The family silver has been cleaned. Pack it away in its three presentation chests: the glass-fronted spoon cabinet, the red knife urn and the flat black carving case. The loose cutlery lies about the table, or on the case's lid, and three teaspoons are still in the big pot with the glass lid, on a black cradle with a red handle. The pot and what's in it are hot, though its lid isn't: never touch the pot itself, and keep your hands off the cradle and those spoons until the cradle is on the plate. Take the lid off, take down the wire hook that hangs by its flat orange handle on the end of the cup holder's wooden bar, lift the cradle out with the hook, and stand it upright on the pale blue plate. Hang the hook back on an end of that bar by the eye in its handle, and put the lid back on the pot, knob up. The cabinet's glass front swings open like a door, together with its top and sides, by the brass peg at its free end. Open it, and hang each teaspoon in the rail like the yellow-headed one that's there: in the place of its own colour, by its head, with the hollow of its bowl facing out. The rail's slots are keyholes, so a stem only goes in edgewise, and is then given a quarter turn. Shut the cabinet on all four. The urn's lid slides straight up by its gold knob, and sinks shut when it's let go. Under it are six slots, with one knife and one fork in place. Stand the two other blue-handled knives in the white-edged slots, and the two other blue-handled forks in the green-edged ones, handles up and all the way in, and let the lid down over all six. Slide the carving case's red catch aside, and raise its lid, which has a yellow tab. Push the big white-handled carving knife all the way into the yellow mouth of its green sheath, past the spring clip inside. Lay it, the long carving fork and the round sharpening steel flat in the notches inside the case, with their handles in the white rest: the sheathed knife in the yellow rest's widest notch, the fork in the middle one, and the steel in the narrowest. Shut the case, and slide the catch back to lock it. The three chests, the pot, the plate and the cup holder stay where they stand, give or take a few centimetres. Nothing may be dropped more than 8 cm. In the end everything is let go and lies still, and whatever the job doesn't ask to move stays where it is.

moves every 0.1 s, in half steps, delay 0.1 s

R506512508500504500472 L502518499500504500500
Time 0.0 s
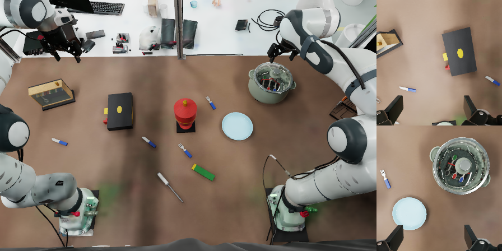C563 R609695431502600502599498513088e623631312 L369688428498599489599501488089e360633317

R511522517500506500472 L505536496500508500500
R522546534500516500474 L509570492503522497500
R528558544501526502484 L513590487505532496500
R537574555500540503493 L513610484505546493500
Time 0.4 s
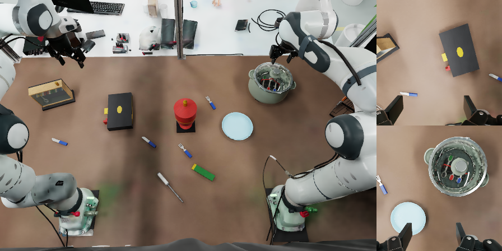C563 R613703437502600502600498501059e623633317 L370701427498599490596500474089e360632315

R541580560500550503500 L514618486505560493500
R540582563498552501500 L514616489505564493500
R536578564500552503500 L514610486506566495500
R532568556500542503500 L513604487506566495500
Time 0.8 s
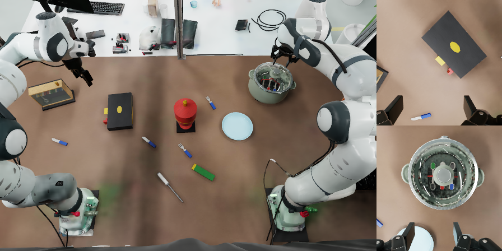C563 R622721449501600500593500462060e623638329 L373726424498600494573497431089e361631312

R532560549500532500500 L513606487506566495500
R520540535500518500500 L513612487506564495500
R512526524500508500500 L514618489507562497500
R506508511 L512610490506550498500
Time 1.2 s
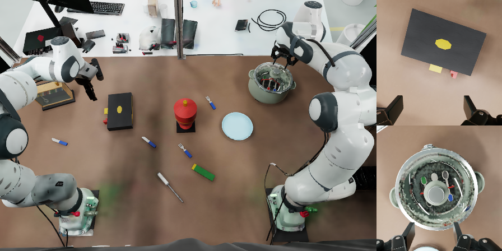C563 R627732457501600500586500448060e623643338 L376750420500600498531498405089e361632315

R503502503 L512600493504538499500
L509568498503524500500
L506548498503512500500
L502516499
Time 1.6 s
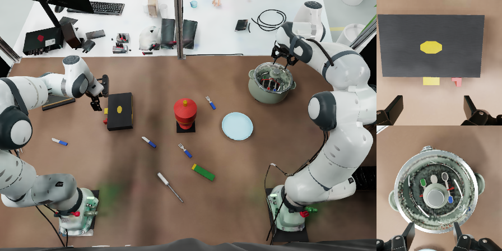C563 R627732457501600500585499448060e623644339 L378766419500600500512500401089e361634321

L500504500
hold
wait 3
R503514507 L495516504
R508530514 L491532508
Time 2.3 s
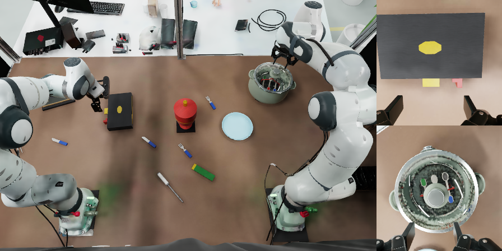C563 R627732457500600500585500448060e624645340 L378767419500600500511500401089e360635324

R518560529 L479568515
R523578538 L471586521
R517572530 L475590520
R508556519 L484582515
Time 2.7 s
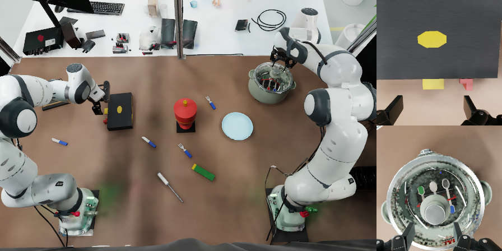C563 R631747463501600500585499448060e624649345 L373784422500600500511500401089e358640333

R502534506 L496560501
R501530502 L499548493
R501518502 L502522483
R501506502 L501506476
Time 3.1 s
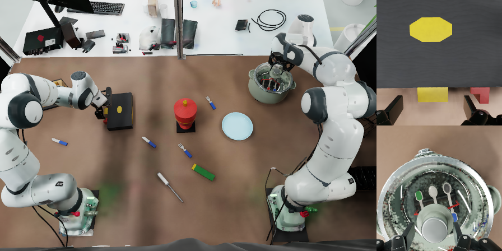C563 R631753464501600500585499448060e624652348 L372794420500600500511500401089e357644340

L501496473
L503496472
L503498485
L501500494
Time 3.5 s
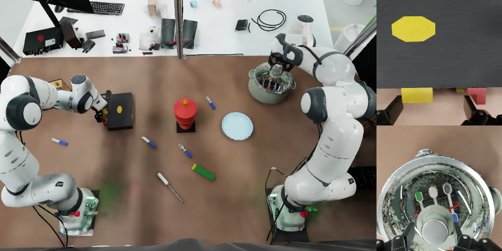C563 R631753464501600500585499448060e624652348 L373794416500600500511501401089e357643338

L498496517
L498494532
L504486533
L512480518
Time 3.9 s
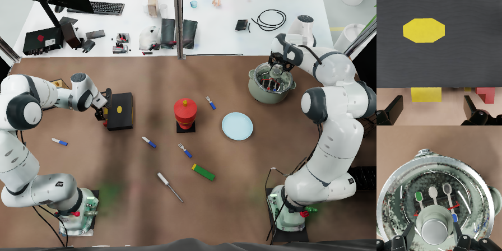C563 R631753464500600500585500448060e624652348 L373792421500600501511501401089e357643338

L511482504
L504492499
hold
hold
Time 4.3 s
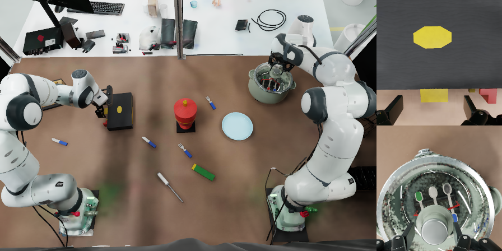C563 R631753464500600500585500448060e624652348 L374790422499600500511500401089e358643338

hold
hold
R500500500501502502460 L499500498500500500460
R500498500501502502460 L499500498500500500460
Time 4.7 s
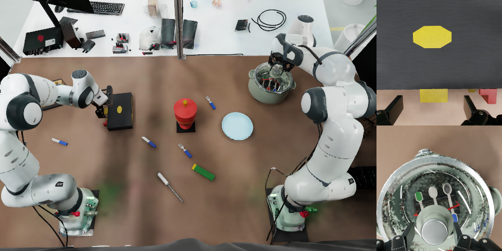C563 R631753464500600500585500447058e624652348 L374790422500600500511500401086e358643338

R500498500500500500460 L500500497500500500460
R498500501500500500460 L499498498500500500460
R498486501500500500460 L499498498500500500460
R498472501500500500460 L500498500500500500460
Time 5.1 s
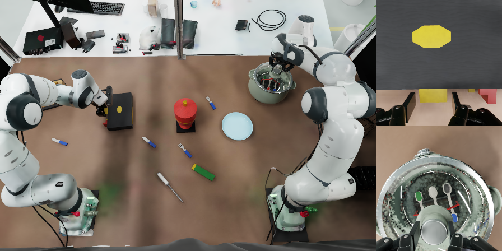C563 R631753464500600500585500447043e624651348 L374790421500600500511500401048e358643338

R501450494500500500460 L502500499500500500460
R504438486500502500460 L502500499500500500460
R526442456500504500460 L503484500500500500460
R545452428500506500460 L504468499500500500460
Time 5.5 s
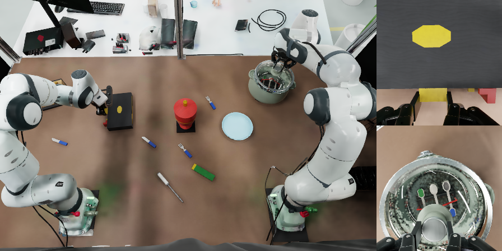C563 R632742461499600500584500446040e625647342 L374790421500600500511500401041e358642336

R563470403500506500460 L513440500
R569478401502506499490 L518424501
R572494401502508499490 L527424501
R573502405502508499490 L531430503
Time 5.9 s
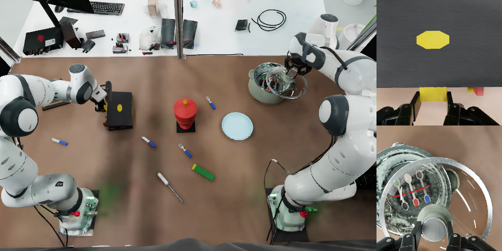C563 R646738440500600499581500442040e628637327 L378776422500600501511501401041e359638330

R574512407502506499490 L538436505
R574516407502506499490 L545436505
R574530410503506500490 L553440506
R572538414503506500490 L556446506
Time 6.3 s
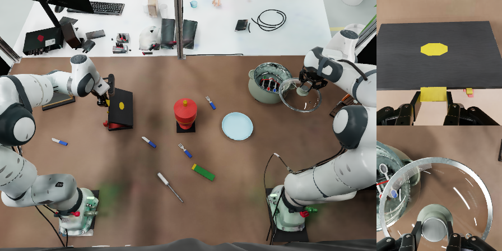C563 R662743420500600500578500438040e631632314 L387763423500600501511501401041e362636324

R568554425502508499490 L560456508
R563564431500508500490 L563458508
R549580450500506500490 L569466509
R541588465502504499490 L572472509
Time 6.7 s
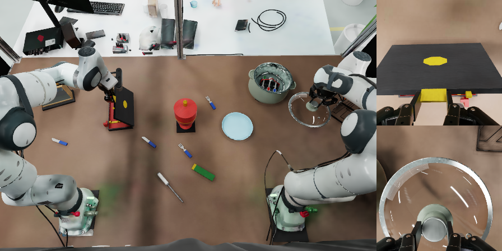C563 R675757405500600499574499433040e633632311 L400755424500600501511501401040e364635323

R519590492503504500490 L573480511
R508586507 L574486512
R503560513 L575496514
R500542513 L578502514
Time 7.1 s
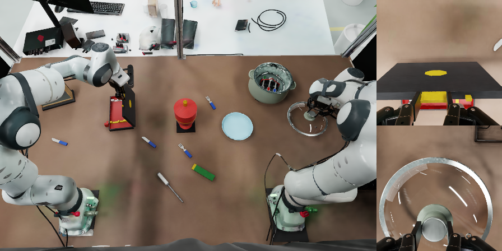C563 R678776404500600499573500432040e635635320 L416752425500600500511500401040e367637327

R499524508 L575512514
R501522504 L574520515
R504524502 L570530513
R503524503 L567538513
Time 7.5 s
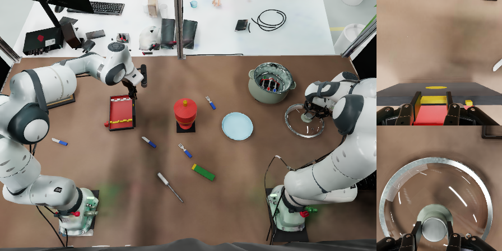C563 R678781404500600500573500432040e636637326 L432755426500600500511500401040e371642334

R501520502 L561546512
R501516502 L556554512
R503506503 L539548510
R503500503 L523540510
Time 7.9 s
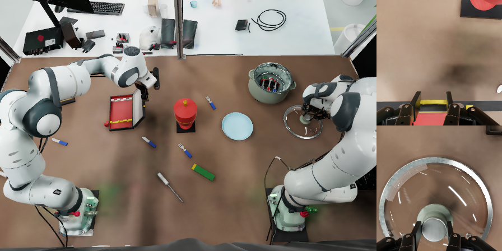C563 R677785404500600500573500432040e636638328 L445764428501600500511500401041e376647341

R503500503 L503520507
R503500503 L497510505
R503500503 L493506503
R503500503 L493506503
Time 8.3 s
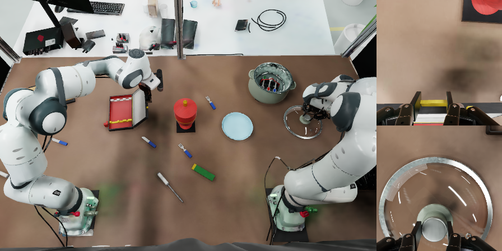C563 R677785404500600500573500432040e636638328 L446766428500600500511500401040e377650343

L494504502
L496504501
L496504501
L496504501
L496504501
R500500500500500500520 L496504501500500500517
R500500500500500500520 L496504501500500500517
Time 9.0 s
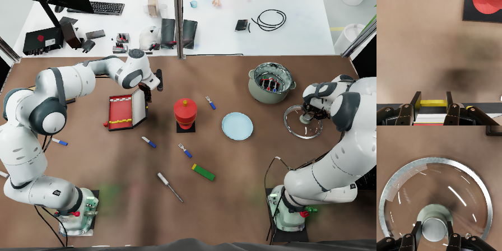C563 R678785404500600500573500432040e636639329 L446766428500600500511500401040e377650343

R500500500500500500520 L496504501500500500517
R497502497499500498514 L501500502500500500510
R497484497499500498505 L506480501
R499464498 L503466500
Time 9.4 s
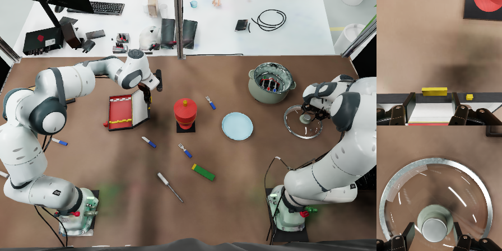C563 R678784405501600500573500432060e636638327 L445766429500600500511500401057e377649342

R507438499498512501500 L500440490499504498500
R516430500498524501500 L501424479497508497500
R536426512500544500500 L506440444493520495500
R548428521499560498500 L511466414491530492500
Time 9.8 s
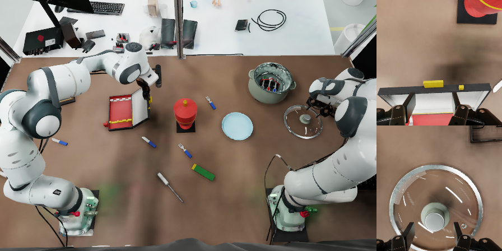C563 R681770407500600501558501419060e636635321 L446752424501600499503499400057e375644336

R564432525497564500500 L518504385490534488500
R568438527497566500500 L516514377492538486500
R574448531497568500500 L517528371492536486500
R573454533498568501500 L519534374493534485500
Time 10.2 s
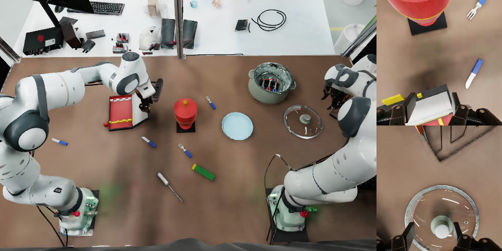C563 R696756412501600501511501401060e638636322 L450755399508599490475493404057e373637325

R579456537498568501500 L519540377495532484500
R580456536498568501500 L516542377496530485500
R585460539497566500500 L516542377496530485500
R588462542498566501500 L517542378496528485500
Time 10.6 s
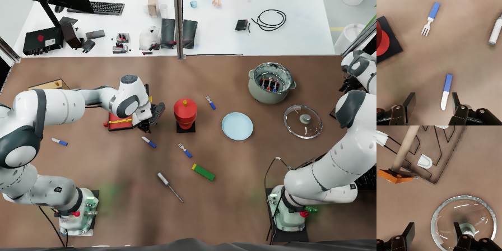C563 R713747420500600501459501409060e642641331 L454764372514598483451492413057e374634314

R587472538498554501500 L520542378497526487500
R582476534498544501500 L519542377497524487500
R558484528500528500500 L519542377499522486500
R538488521500516500500 L517542381500520487500
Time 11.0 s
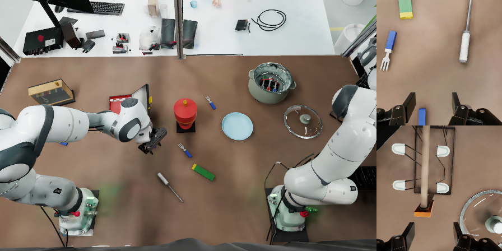C563 R730743427500600500432500427060e647649341 L458773346520595477434496425057e376632307

R515494509498508501500 L516534392500516490500
R504496502 L519526405499512493500
L511516437501506494500
L507512458499504496500
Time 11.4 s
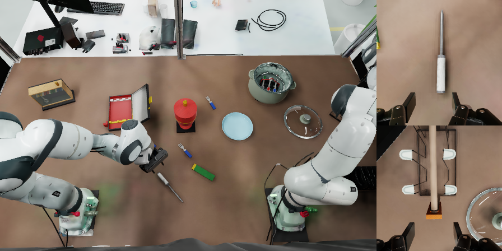C563 R732742429500600500429499429060e649652344 L461779325522594475427499432057e378632303

L503504485
hold
hold
hold
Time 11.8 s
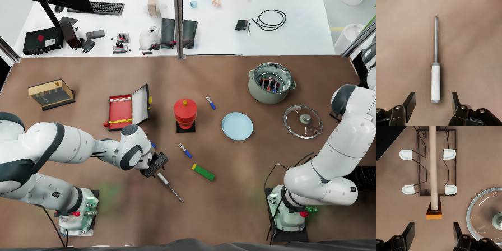C563 R732742429500600500429499429060e649652344 L461780323523594474426500433057e378632303

hold
hold
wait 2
R503522500500500500495 L503514495500500500487
R506542501500500497495 L507528489500500500487
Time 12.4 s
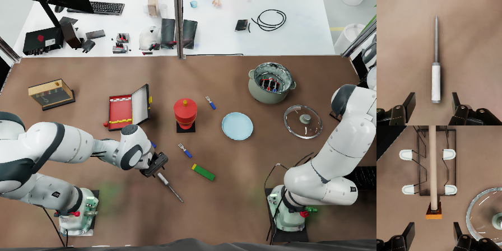C563 R732743428499600499429499430059e649653344 L462780323523594474426500433054e379633307

R508560504 L516552482503500500490
R504562505 L521566478
R503550503 L518560481
R504540502 L512544490
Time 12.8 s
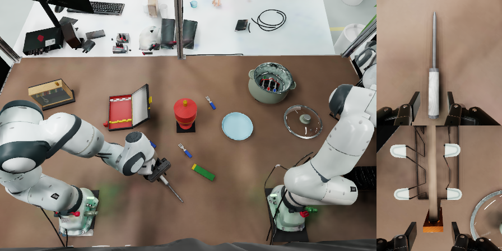C563 R733755428501600499429500430055e649655346 L465792318523594475426500433044e385638318

R501520502 L510526497
R501506502 L509524492
L505514496
L501504502
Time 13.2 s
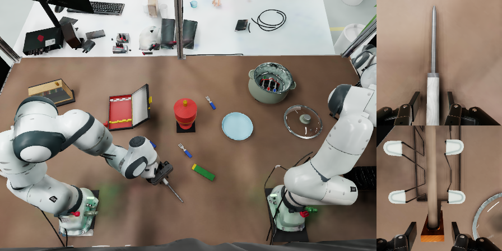C563 R733757429501600500429500430055e650656347 L466797317523594475426500433044e389642324

hold
hold
hold
hold
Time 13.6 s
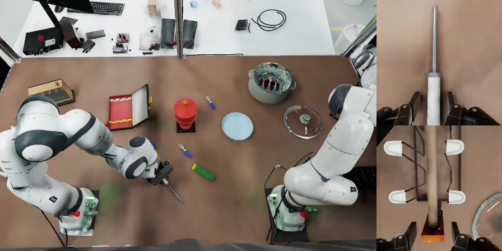C563 R733757429501600500429500429055e650656347 L466797318523594475426500433044e390643325

hold
hold
hold
hold
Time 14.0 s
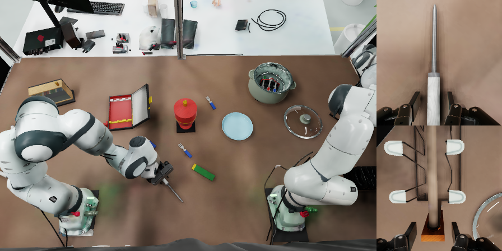C563 R733757429501600500429500429055e650656347 L466797318523594475426500433044e390642325

hold
R500500500500502500460 L499500498500500500460
R500500500500502500460 L500500500500500500460
R500500500500500500460 L500500500500500500460
R500500500500500500460 L502500499500500500470
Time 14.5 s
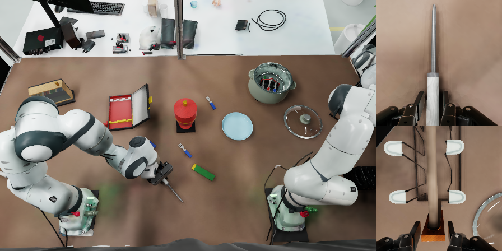C563 R733757429501600500429500430034e650656347 L466797318523594475426500433022e389642324

R498496501500500500466 L502482499500500500479
R497492505500500500470 L500466500500500500482
R486492514500500500470 L490440516500504500482
R478496520498500501470 L480428532498508501482
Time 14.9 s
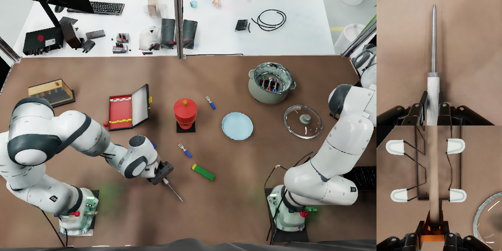C563 R732756430501600500429500430031e649656347 L466791319523594476425501434018e385638318

R473490524 L460430568498512501490
R474478526 L448436591500516500490
R476442522 L439450609499516498490
R477416516 L438458611497516500490
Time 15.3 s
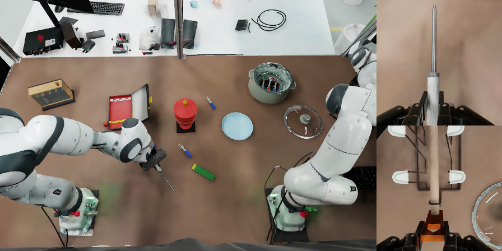C563 R727752436500600500429500429031e647655347 L455777337520595474419501441018e376632307

R443408518500494500490 L438468617497518500490
R409420524500488500490 L436472618498518501490
R378442534499486498490 L438478617500518500490
R376448531497486500490 L441482617500518500490
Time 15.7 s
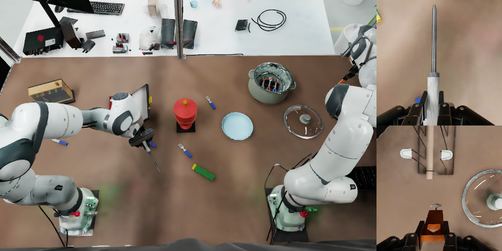C563 R709734442500600500435500424031e641649343 L441771362515595472412500452018e372633311

R375456526498486501490 L439488619497516500490
R373460528500484500490 L439490621497518500490
R370468527500484500490 L440494623497518500490
R369472529499484498490 L440494620497516500490
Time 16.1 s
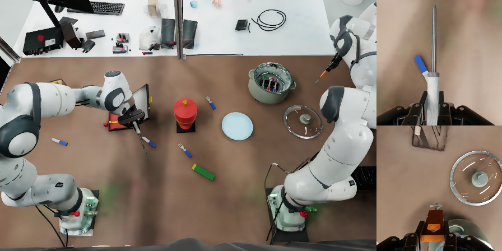C563 R682725449500600500445500417031e633645339 L427769388512595470407500464018e367637325

R370476530499484498490 L441500622497518500490
R369480531500484500490 L440504623497518500490
R370488533500482500490 L443514623497518500490
R373494533499482498490 L443518623497518500490
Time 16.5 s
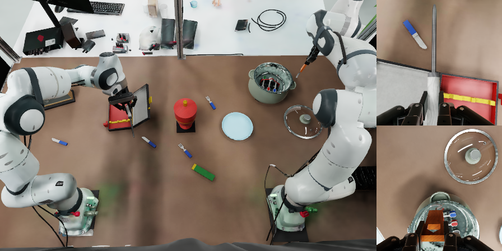C563 R653721456500600500457500410031e626644339 L414770414508595468403500476018e362647342

R386508533499484498490 L449532618497516500490
R401520534499486498490 L457540612496516498490
R443528525500492500490 L477556580499514498490
R468526518500494500490 L492562550499510498490
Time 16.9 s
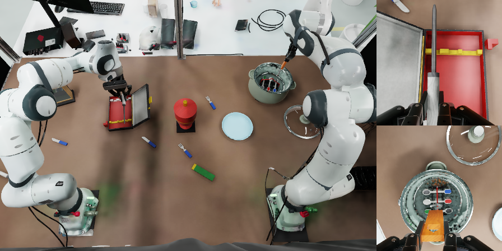C563 R632724463501600500467500406031e621646342 L404779436504594466401500487018e359662357

R489514506 L501552517e491546530
R496502501 L502542509e484534521
L500520503
L501506502
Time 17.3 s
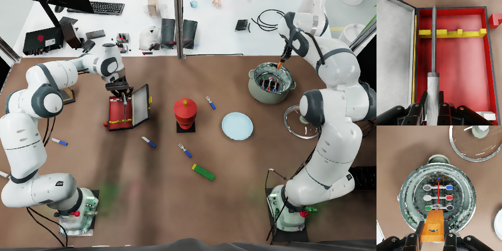C563 R631726464501600500468500405031e620648344 L403788438504594466401500489018e359670363

L504496499
hold
hold
hold
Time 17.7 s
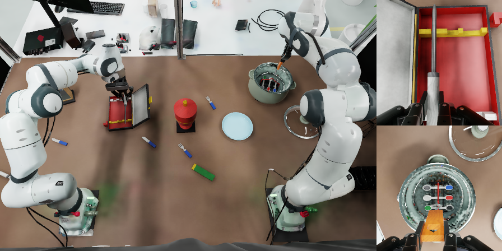C563 R631726464501600499468500405031e620648344 L404787438504594466401500489018e358670363

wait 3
L501508502
L500514500502498499490
L500518500
L498510501503496500490
L500508503
